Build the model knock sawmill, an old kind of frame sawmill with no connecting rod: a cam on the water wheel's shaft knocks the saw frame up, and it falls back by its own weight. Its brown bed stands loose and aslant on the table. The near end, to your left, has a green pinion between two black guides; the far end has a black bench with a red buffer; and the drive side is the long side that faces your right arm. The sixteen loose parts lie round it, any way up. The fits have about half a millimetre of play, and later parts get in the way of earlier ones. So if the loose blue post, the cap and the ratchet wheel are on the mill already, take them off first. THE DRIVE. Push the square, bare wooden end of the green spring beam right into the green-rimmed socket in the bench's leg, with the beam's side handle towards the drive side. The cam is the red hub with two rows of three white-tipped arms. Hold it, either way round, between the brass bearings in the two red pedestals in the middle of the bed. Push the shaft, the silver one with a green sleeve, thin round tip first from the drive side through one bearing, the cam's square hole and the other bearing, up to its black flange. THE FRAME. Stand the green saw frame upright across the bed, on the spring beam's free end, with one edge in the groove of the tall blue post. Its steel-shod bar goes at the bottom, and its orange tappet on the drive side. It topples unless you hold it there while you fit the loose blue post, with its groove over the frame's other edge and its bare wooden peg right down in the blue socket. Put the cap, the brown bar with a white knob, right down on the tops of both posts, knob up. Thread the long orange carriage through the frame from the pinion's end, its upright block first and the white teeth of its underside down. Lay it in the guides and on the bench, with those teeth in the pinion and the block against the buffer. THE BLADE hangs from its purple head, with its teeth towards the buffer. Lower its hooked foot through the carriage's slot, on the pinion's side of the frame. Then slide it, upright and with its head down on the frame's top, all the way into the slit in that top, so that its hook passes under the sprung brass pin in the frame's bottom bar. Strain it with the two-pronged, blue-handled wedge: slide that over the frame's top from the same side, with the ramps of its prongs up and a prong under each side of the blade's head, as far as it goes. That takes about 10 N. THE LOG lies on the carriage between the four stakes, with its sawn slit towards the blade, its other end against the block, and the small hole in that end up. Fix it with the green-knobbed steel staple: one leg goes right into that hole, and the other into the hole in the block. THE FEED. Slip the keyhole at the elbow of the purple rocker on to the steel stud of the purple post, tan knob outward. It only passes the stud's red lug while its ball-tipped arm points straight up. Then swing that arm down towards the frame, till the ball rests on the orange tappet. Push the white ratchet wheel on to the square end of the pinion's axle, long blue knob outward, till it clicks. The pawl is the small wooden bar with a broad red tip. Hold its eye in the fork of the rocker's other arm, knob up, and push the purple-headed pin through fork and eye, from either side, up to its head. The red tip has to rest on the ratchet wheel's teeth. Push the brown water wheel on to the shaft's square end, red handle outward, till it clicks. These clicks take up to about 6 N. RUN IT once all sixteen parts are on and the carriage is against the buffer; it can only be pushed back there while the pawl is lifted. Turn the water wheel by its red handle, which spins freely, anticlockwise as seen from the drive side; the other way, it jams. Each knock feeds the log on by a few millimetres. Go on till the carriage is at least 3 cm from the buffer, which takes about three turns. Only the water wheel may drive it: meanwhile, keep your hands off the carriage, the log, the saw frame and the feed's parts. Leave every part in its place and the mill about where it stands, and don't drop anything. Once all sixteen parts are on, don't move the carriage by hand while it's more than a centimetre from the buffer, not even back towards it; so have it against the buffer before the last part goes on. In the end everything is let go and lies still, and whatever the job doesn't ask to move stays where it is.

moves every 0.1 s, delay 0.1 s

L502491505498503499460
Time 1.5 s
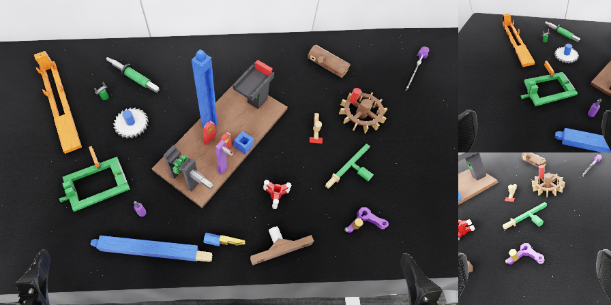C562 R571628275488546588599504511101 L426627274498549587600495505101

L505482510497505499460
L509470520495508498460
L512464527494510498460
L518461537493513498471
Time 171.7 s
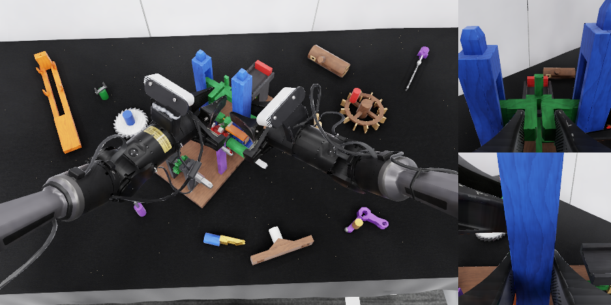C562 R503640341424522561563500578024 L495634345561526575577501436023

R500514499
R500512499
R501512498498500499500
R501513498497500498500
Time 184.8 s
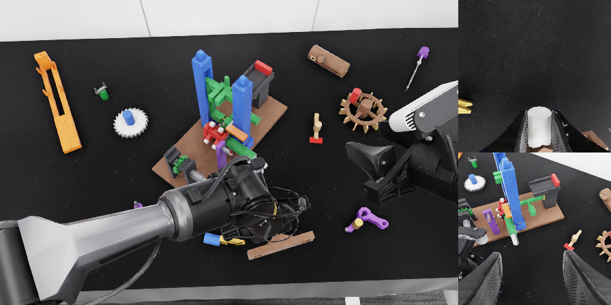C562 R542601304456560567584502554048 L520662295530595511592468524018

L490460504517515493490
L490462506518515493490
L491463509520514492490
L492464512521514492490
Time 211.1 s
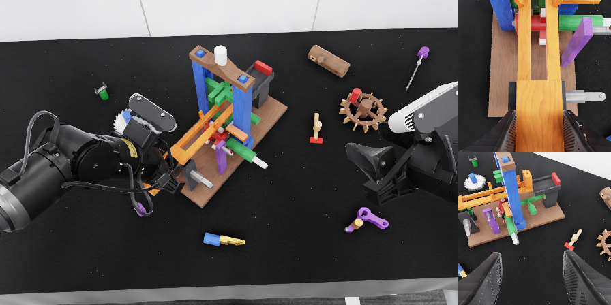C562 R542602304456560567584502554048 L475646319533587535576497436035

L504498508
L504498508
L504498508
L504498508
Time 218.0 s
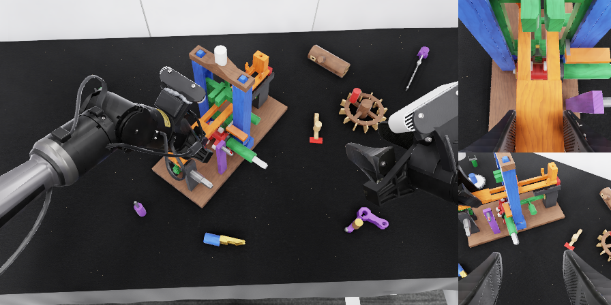C562 R542602304456560567584502554048 L485647331533587537577498436035

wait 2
L499501499
L498502498
L497503497
L497505497
L497507498
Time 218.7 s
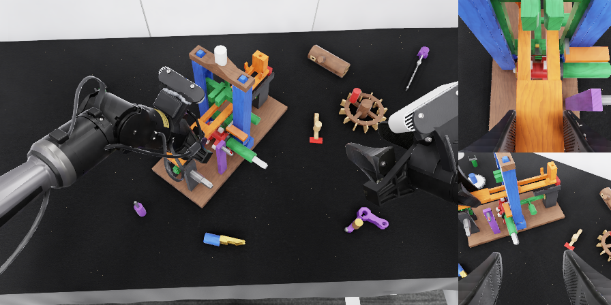C562 R542602304456560567584502554048 L484647331533587537577498436036

L498507499
L499507500
L500506501
L501506501500500500490
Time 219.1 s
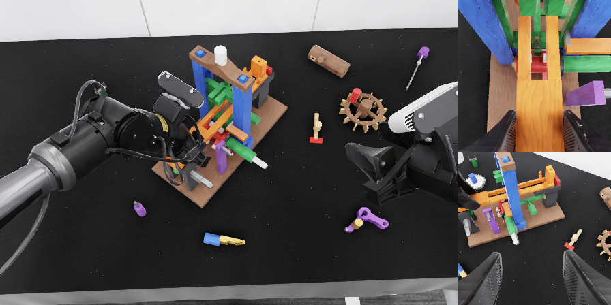C562 R542602304456560567584502554048 L484648330533587537577498436036

L500507501
L500508501
L500510501
L500509501
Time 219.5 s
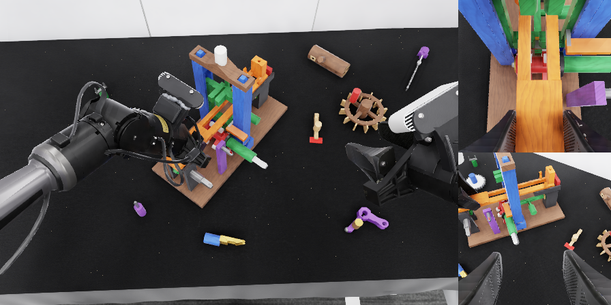C562 R542602304456560567584502554048 L484649330533587537577498436036

L500508501
L500508500
L500508500
L500508500
L500508501
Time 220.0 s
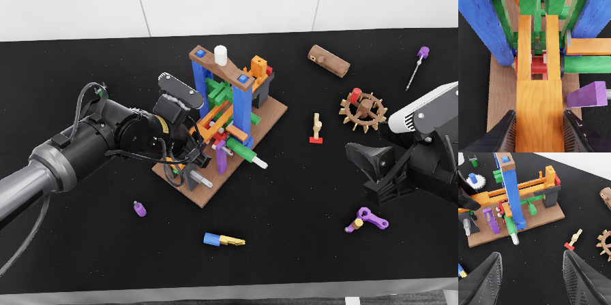C562 R542602304456560567584502554048 L484649330533586538577498436036

L500507500
L500506500
L500505499
L500503499
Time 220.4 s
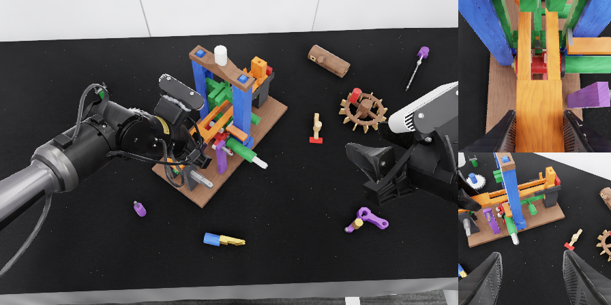C562 R542602304456560567584502554048 L484650330533587538577498436036

L500503500
L501503501
L502502501
L503502502
L503502504
L504502505
L504502505
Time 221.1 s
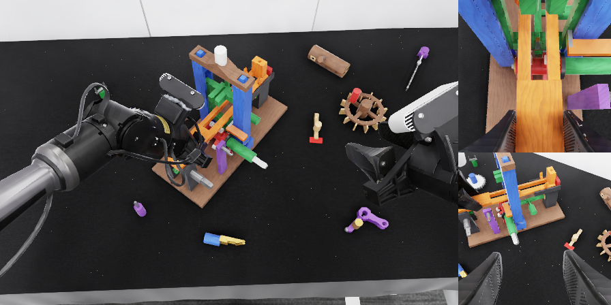C562 R542602304456560567584502554048 L484650331533586538577498436036

L503502504
L502502502
L501502502
L501502502
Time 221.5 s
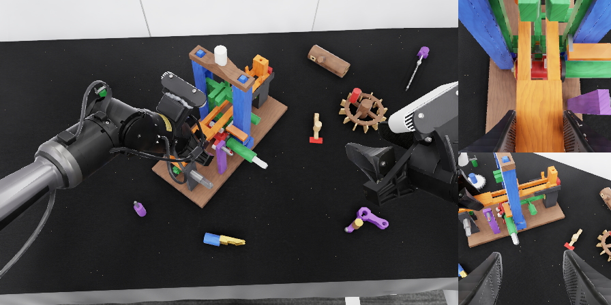C562 R542602304456560567584502554048 L485650332533586537577498436036

L501502502
L501502502
L501502502
L501502502
L500500501500500500516
L499497500500500500516
R494500509500500502484 L497492497500500500513
R487500519501499503484 L496483493
R482498529502499505492 L493477490
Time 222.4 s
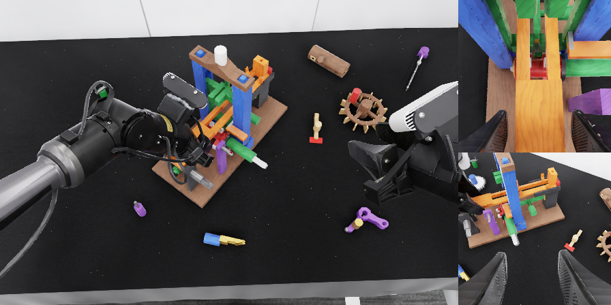C562 R541601306455559567584503554033 L485650331533587537576499435050

R478500538502499506500 L491472488
R482498533502500506500 L492474490
R485498535503501507500 L491471490501498499500
R487500539503502507500 L489467489502498498500
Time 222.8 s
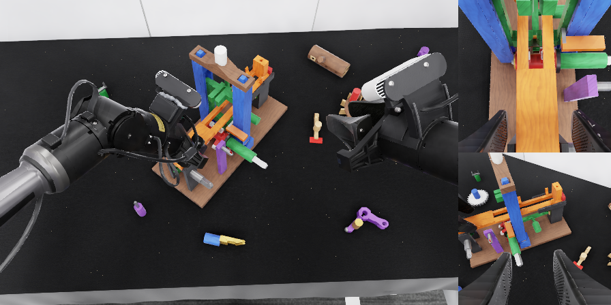C562 R535603316452557567584508553032 L482645328533587536576498435050

R488500544504503507500 L486463488503497498500
R491498532504502505500 L489470492503497498500
R495500532504503505500 L486468492504496496500
R498502537504505506500 L481464490506494495500
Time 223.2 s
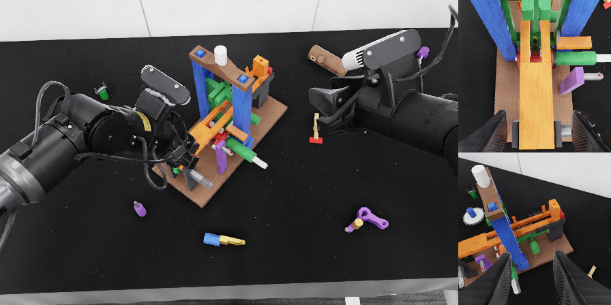C562 R532605327451552570585512551032 L480638325534586539576499436050

R499504544504506506500 L476459487507493493500
R499502533503505505500 L481469489505494495500
R503503532503505504500 L480471487505494496500
R507504535504507504500 L477470483505494496500
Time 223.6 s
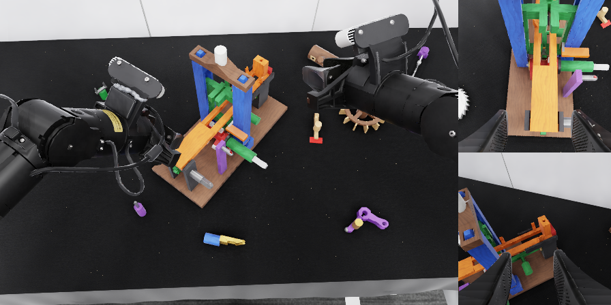C562 R531607339452548574587516546032 L475627322537580547580499440050

R509507542504508504500 L473465480506494495500
R506505531503506503500 L479473485504495496500
R510506530503507503500 L480475483504495496500
R514508533503509503500 L478475480505494495500
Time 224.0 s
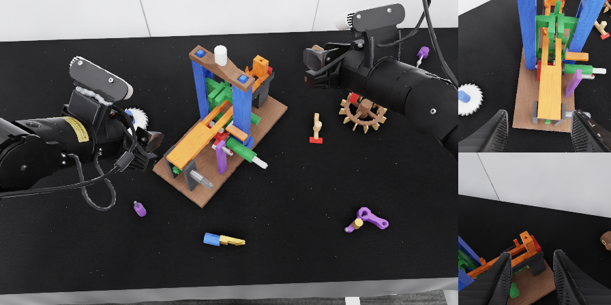C562 R534611350457545578590519539032 L468618318538575554582499443050

R517511539503510503500 L474471476506493494500
R512508529503508502500 L479477482504495496500
R515509526503508501500 L481481483503495496500
R519511528503509501500 L482483483503495497500
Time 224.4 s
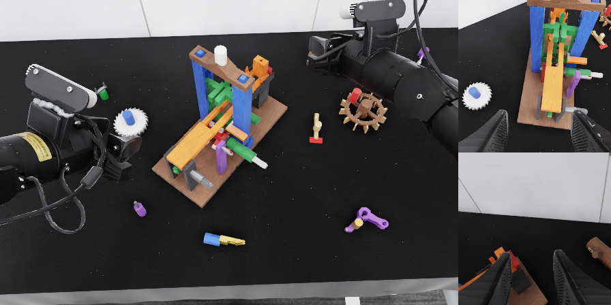C562 R538615359463542583593520531032 L463611312539570560585499447050

R524515533502511501500 L480481480504495496500
R518511525502508501500 L484485484503496497500
R520511523502509500500 L486488486502496497500
R523513523502510500500 L487490487502496497500
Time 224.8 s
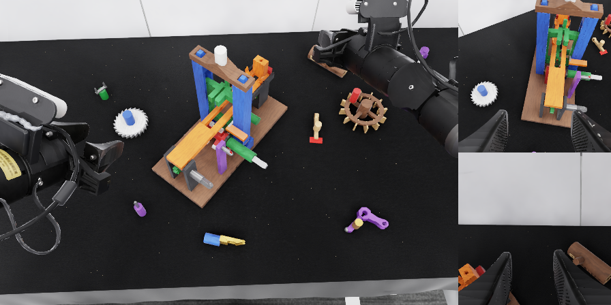C562 R544620367471541586595521522032 L459607308539566564586498449050

R528517527502512500500 L487490486502496497500
R521512521501509500500 L489491489502497498500
R522513519501509500500 L492494493
R526515519501510500500 L494496495
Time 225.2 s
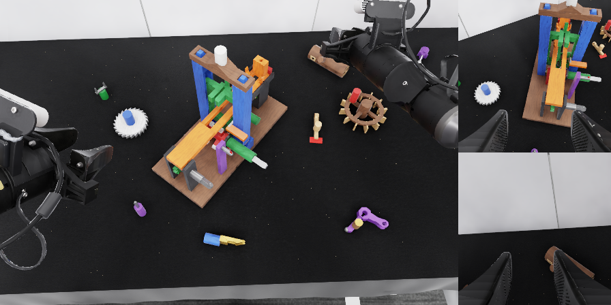C562 R551627375482541589597520511032 L457605305539564567587498451050

R532519521501513499500 L495497496
R523514516501509499500 L495496496
R524514514501509498500 L496496495
R527516514501510498500 L497497496
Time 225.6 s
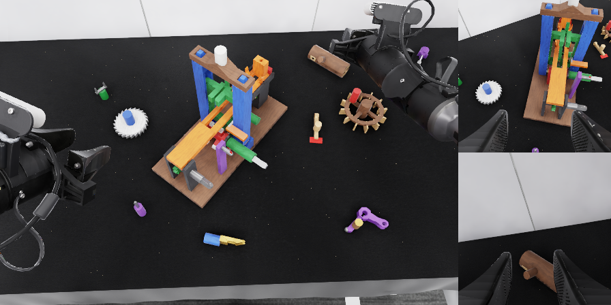C562 R560633380492541591598520499032 L456605305539564567588498452050

R533520515500512498500 L498497498
R525515511500509498500 L499498499
R526515509500509497500
R529517508499510497500 L501498500
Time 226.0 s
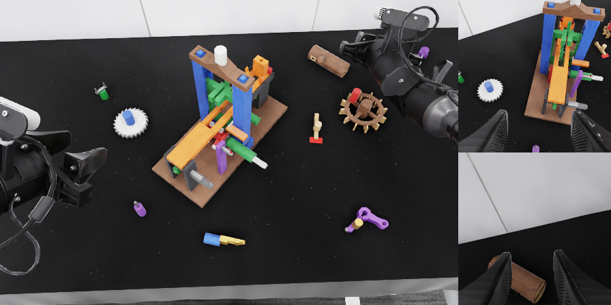C562 R568640384503542591598517488032 L455605304538564567588498452050

R535522507499513496500
R526517505499510497500
R526517502499510497500
R529520500498511496500
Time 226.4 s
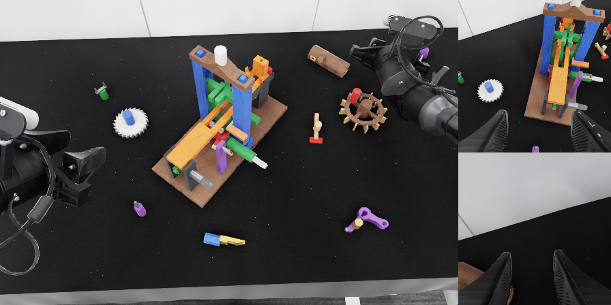C562 R577646386516543589596514476032 L455604304538563567588497453050

R535524498497513495500
R527520498497509496500
R527520495497509496500
R529523493496510496500
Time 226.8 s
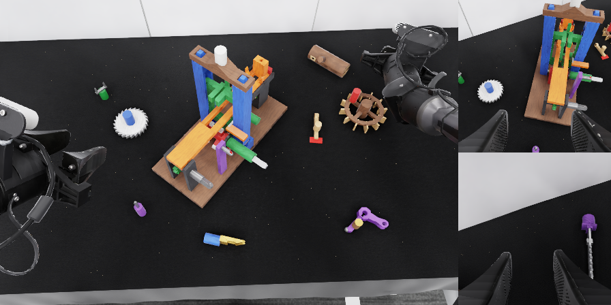C562 R587652385528544585593510465032 L455604304538563567588497453050

R533527492495512495500
R525521493496509496500
R521519498497507497500
R518516502497505497500
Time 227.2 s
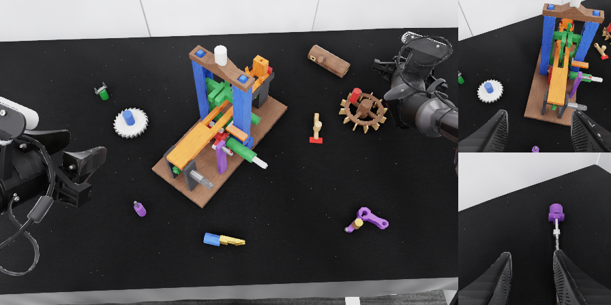C562 R595660384539546580589504455032 L455604304538563567588497453050

R518516504497505498500
R516512504498504498500
R512507504499503498500
R508504506
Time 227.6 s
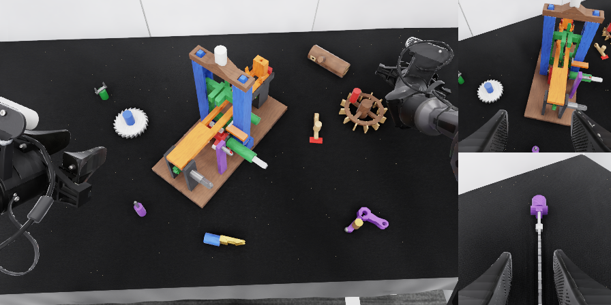C562 R600665385543548576587501450032 L455604304538563567588497453050

R506503508
R506503508
R506504508
R505504508
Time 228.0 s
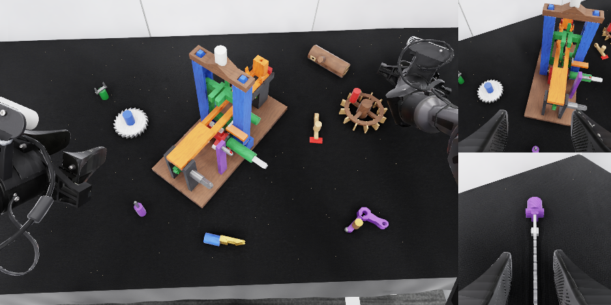C562 R602666387544548576586501449032 L455604304538563567588497453050

R504504508
R502502507
R501501505
R500501503
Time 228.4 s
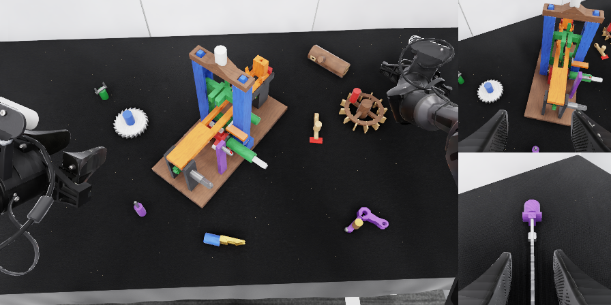C562 R603667388545547576586500449032 L455604304538563567588497453050

R499501502
R499501502
R499502502
R499501502
R499501501
hold
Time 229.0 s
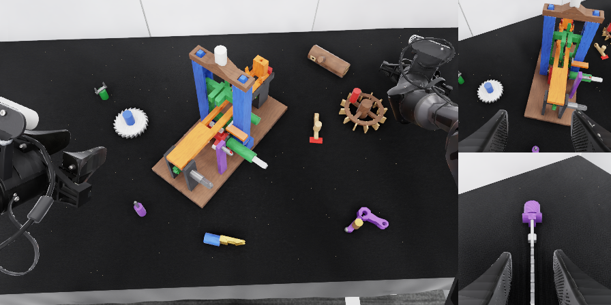C562 R604667389545547576586500449032 L455604304538563567588497453050

hold
hold
R503503507
R507506512
R509508513
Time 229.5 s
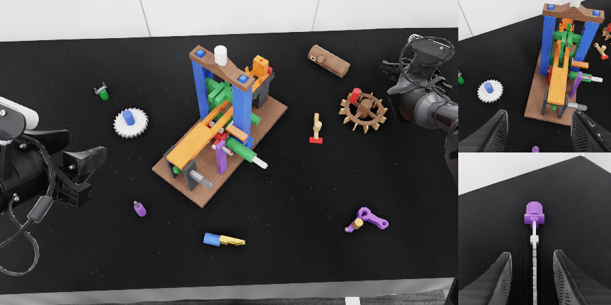C562 R604668391544547576587500450032 L455604304538563567588497453050

R506506508
R505505507
R504504507
R505504507
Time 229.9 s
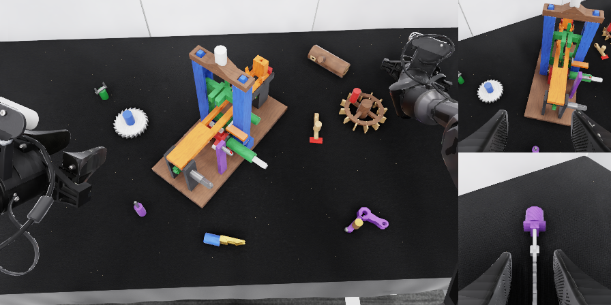C562 R606670394544547576587500450032 L455604304538563567588497453050

R505504506
R504504504
R503504504
R504504504
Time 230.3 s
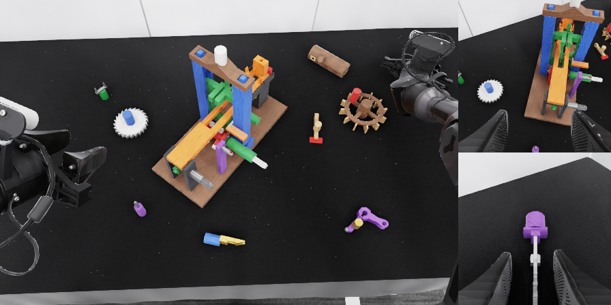C562 R607671396544547577587499451032 L455604304538563567588497453050

R503503503
R502502501
hold
hold
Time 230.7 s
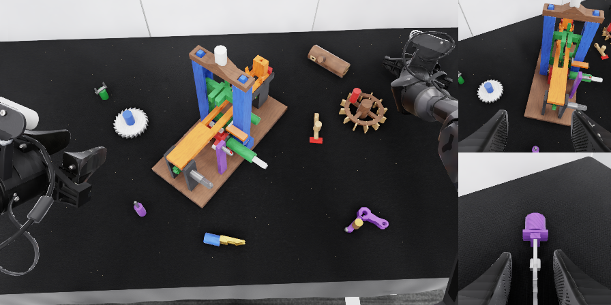C562 R608672397544547577587499451032 L455604304538563567588497453050

hold
R500500500501501501468
R500500500501501501468
R500500500501500500484
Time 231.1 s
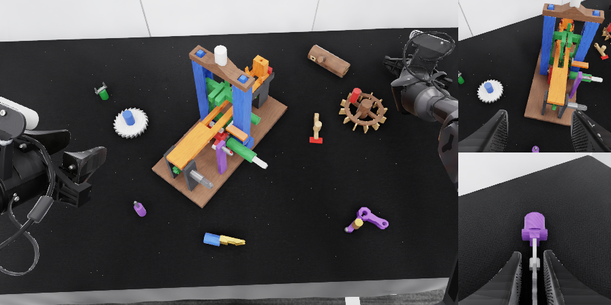C562 R608672397544547576587500450007 L455604304538563567588497453050

R500500500500500500494
R500500500500500500494
R500500500500500500494
hold
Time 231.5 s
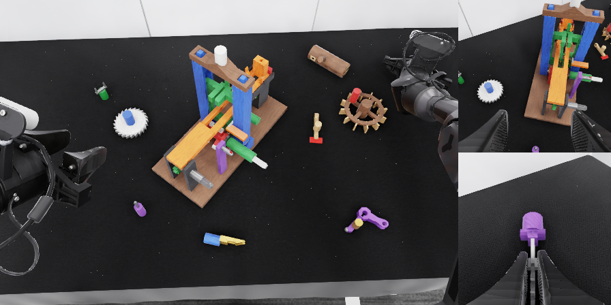C562 R608672397544547576587500450007 L455604304538563567588497453050

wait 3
R500495500 L505501499497500497482
R500489500 L511503498495501494482
R499480500 L518505496491501490491
R497471500 L523507494489501487500
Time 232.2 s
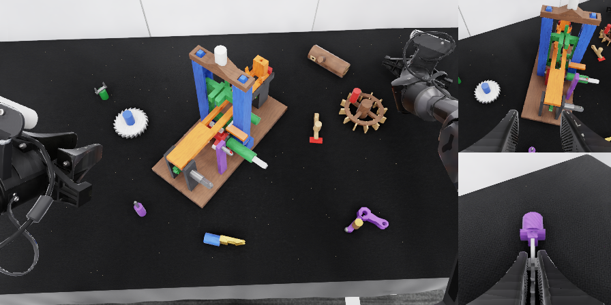C562 R608671397544548576586500449007 L457604303542563566587492452033

R487463500504498502494 L528508494486500485500
R476460500507497504494 L530508494484500485500
R477469500506497504494 L524506496488500488500
R469476498506496506494 L521504496489500489500
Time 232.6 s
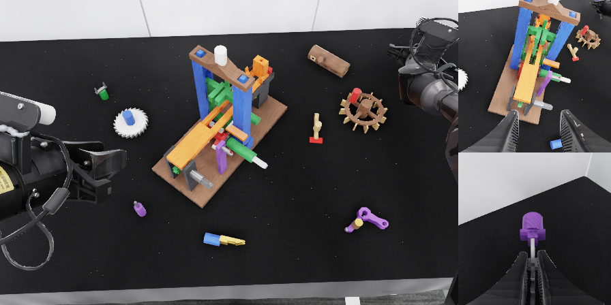C562 R604659397542545579587504451007 L466606302551565556585472455033

R464479496506495508494 L521504495489500489500
R460477495507495509494 L523503495488500488500
R458474494508494509494 L523503495488500488500
R457474493509494509494 L523502495488499488500
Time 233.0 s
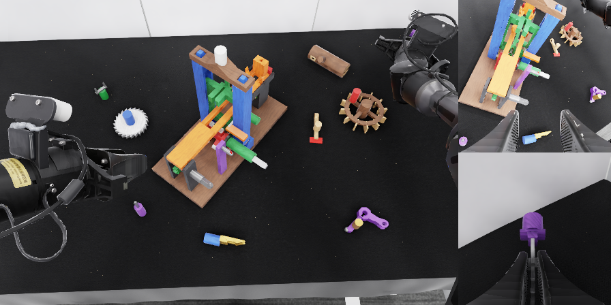C562 R594653395535543583588516454007 L472608300559565548581457460033

R457475491509494510494 L523501495488499488500
R470482494506496507494 L516501497491499492500
R470482492505496507494 L516500498491499492500
R467480489505495507494 L517499497490500491500
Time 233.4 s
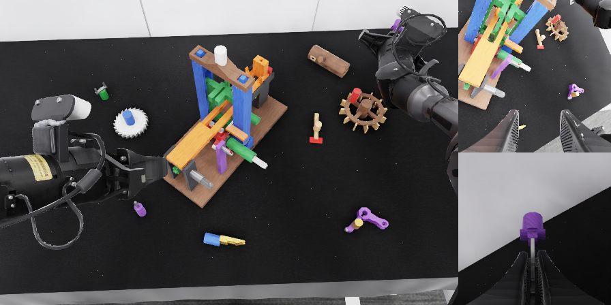C562 R583647393528540587587527460007 L478609299564564542577445467033

R463477486507494509494 L520500495488499490500
R471482490505495507494 L515500496491500492500
R471482489505495507494 L515500497491499492500
R469480486505494507494 L516499497490499491500
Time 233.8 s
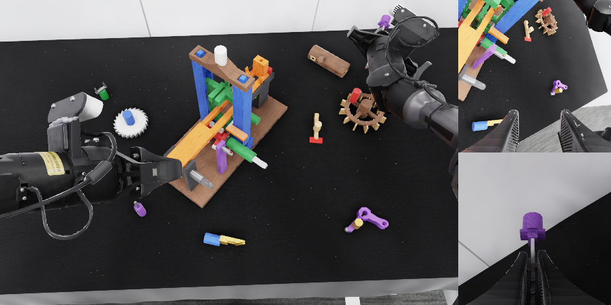C562 R574641389520537591586537465007 L483609297570562535571435473033

R464476482506494509494 L519499496488498490500
R472482487504495507494 L514499497491499493500
R473482485504494507494 L514499497491499493500
R471481482504494508494 L516498497489499492500
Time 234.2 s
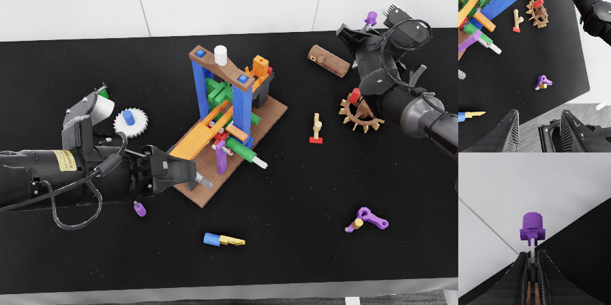C562 R565635385513534593584546471007 L487609296574560531566428482033

R466478478505493511494 L518498496487499491500
R473483484504495508494 L514498497491499493500
R474484482503494508494 L513498497490499493500
R472483479503494508494 L514497497489498492500
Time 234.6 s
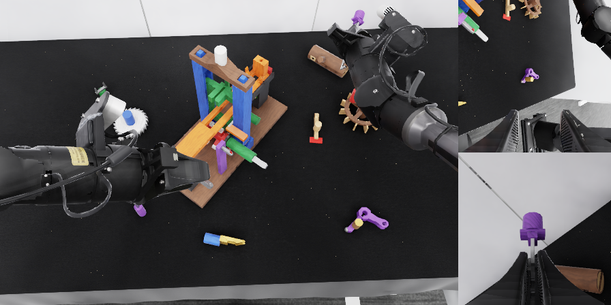C562 R556629378504531595579557478007 L492608295578557525560421492033

R469480474504493510494 L517497496487498491500
R476484481503494507494 L513498497490499493500
R477485479503494508494 L511497498490499493500
R475485475503493509494 L511496497489498493500
